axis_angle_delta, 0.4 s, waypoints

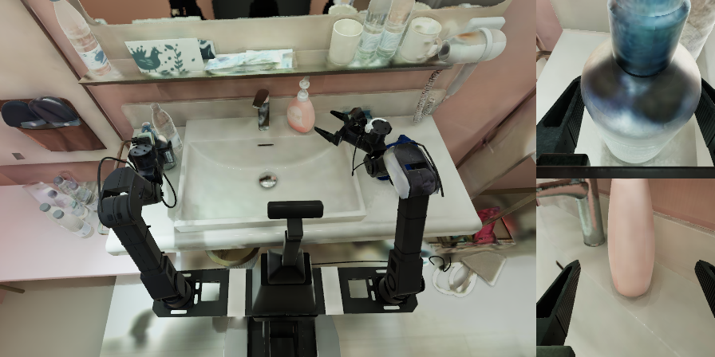R 498 -151 153, 63 78 -1, 78 -63 0, 88. L 443 420 105, 92 18 -34, 19 -98 0, 73. Camera -152 41 879, 51 1 -86, -1 -100 -1

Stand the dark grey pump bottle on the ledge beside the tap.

right position: 0.0 -0.1 0.2; rotation: 0.75 -0.57 -0.34 0.6
left position: 0.1 0.0 1.6; rotation: -0.03 0.10 -0.99 0.5; gripper: 3.2
